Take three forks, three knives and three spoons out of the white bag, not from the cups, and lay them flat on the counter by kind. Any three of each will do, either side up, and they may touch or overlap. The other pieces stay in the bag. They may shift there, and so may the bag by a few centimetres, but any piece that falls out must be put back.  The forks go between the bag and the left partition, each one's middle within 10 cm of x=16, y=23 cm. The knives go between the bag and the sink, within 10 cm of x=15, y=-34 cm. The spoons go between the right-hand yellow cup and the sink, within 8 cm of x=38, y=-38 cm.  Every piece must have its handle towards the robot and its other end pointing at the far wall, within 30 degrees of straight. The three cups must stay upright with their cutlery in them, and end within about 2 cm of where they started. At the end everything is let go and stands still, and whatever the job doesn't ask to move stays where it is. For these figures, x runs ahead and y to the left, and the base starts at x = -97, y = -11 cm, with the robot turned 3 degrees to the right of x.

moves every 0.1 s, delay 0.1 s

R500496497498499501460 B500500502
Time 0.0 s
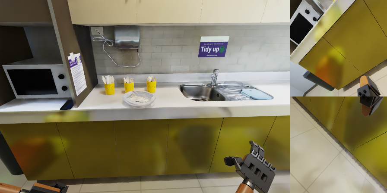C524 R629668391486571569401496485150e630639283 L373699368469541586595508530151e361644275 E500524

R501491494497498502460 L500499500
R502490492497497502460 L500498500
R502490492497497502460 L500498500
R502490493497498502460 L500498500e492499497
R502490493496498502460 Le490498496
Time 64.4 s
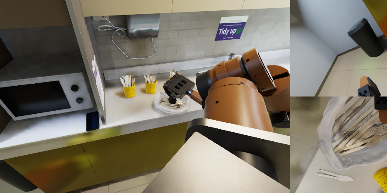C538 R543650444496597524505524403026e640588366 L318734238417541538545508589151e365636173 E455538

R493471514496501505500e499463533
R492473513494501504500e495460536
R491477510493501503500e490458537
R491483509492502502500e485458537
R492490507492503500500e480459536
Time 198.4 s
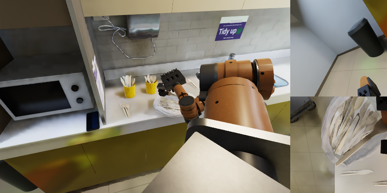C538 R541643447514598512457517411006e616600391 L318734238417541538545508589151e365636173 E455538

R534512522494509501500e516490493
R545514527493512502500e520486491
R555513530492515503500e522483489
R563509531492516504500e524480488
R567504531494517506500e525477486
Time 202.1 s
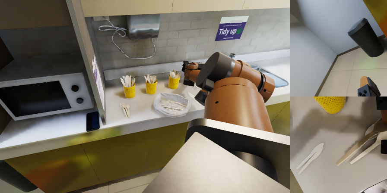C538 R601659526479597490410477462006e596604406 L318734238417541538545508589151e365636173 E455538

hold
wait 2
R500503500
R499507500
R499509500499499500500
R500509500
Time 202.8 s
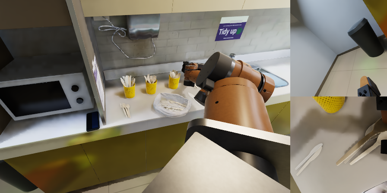C538 R601661526479597489411476462006e595604406 L318734238417541538545508589151e365636173 E455538

R500509500
R500509500
R500508500
R500507499
R500505499
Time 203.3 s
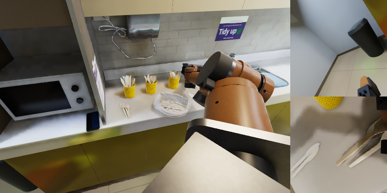C538 R601665526479597489411476462006e593604406 L318734238417541538545508589151e365636173 E455538

R500503500
R500500500500500500528
R500498500500500500528
R500497500500500500509
R500497500
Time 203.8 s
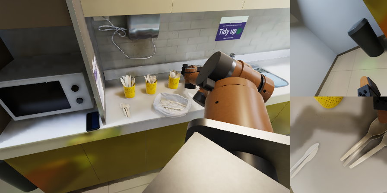C538 R600666526479597489411476462034e593604406 L318734238417541538545508589151e365636173 E455538

R500496500
R500494500
R500491500
R500489500
R500488500
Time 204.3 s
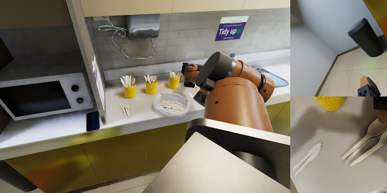C538 R600662526479597489411476462033e594604406 L318734238417541538545508589151e365636173 E455538

R500488500
R500488501
R500488501
R500493500
hold
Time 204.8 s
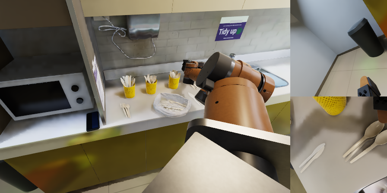C538 R600657526479597489411476462033e596603406 L318734238417541538545508589151e365636173 E455538

hold
hold
R502500498e503500499
R506500493500499500500e512501493
R511499487500497500500e525502487
R517496481500496500500e535500480
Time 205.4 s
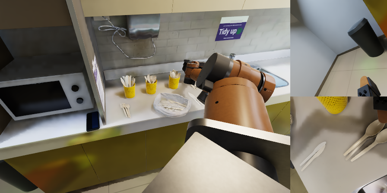C538 R602656524479597489411476460033e601603404 L318734238417541538545508589151e365636173 E455538

R521490476500495500500e542495476
R524484473501495500500e545490473
R524478473501496499500e543485473
R522476475500496498500e536482477
R516478481501497498500e528484481
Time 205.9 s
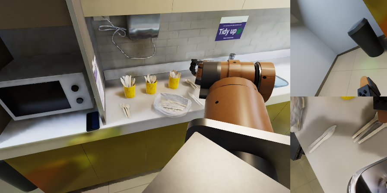C538 R612648511480597488415477453033e621599392 L318734239417541538545508589151e365636173 E455538

R510486488e517489488
R504495495e506496495
hold
hold
hold
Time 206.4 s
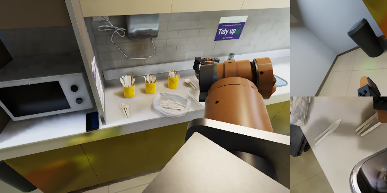C538 R616643507482598488416478451033e628594388 L318734238417541538545508589151e365636173 E455538

hold
R499496501501499500500e502497500
R497485504503498498500e504490502
R492471507506497494500e506480505
R484460509508496492500e507470508
R474453509510493490500e507462511
R461452506512490489500e505456512
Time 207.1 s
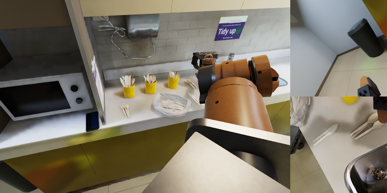C538 R610629510490599498417490445033e630584390 L318734238417541538545508589151e365636173 E455538

R449457500511487489500e501451514
R437467492510483490500e496449515
R428481482508480491500e490448516
R425498470505479492500e483450518
R426513458501478494500e477454519
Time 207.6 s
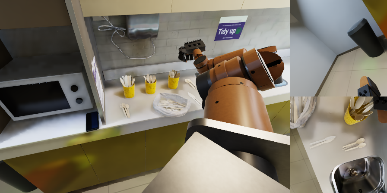C538 R577611506502599517437515424033e628559398 L318734238417541538545508589151e365636173 E455538

R432526446497477496500e473459518
R442535438494478497500e470465518
R454540434491481498500e468472517
R466540433489484499500e468479516
R477536437488486500500e471484513
